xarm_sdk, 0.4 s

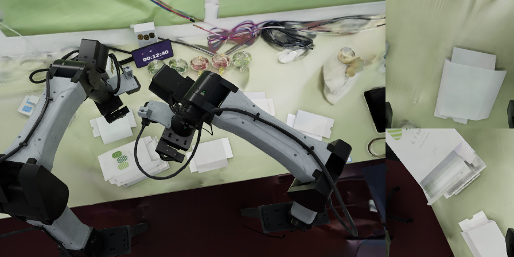R 233 37 207, -12 40 -91, 87 -39 -29, 98. L 407 202 127, 19 -5 -98, -90 -41 -16, 97. Camera 62 3 809, 31 -4 -95, -14 -99 0
right.set_servo_cartesian([233.0, 36.6, 206.6, -162.4, -17.5, 60.4])
right.set_gripper_position(844)
left.set_servo_cartesian([407.2, 201.5, 126.7, -170.9, -7.0, -66.8])
left.set_gripper_position(842)

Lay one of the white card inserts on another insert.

right.set_servo_cartesian([243.9, -20.8, 205.2, -161.6, -10.3, 40.6])
right.set_gripper_position(850)
left.set_servo_cartesian([416.4, 177.6, 79.4, -173.6, -1.5, -73.9])
left.set_gripper_position(849)
